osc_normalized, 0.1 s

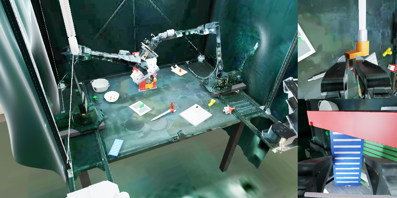R 254 16 207, 3 70 -71, -2 -71 -71, 45. L -16 52 207, 25 -49 -83, -2 -86 50, 7. Camera -1021 484 936, 73 -30 -62, -38 -93 0

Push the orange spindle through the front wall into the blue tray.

[0.000, 0.000, 0.000, 0.000, 0.000, 0.000, 1.00, 0.000, 0.000, 0.000, 0.000, 0.000, 0.000, 1.00]
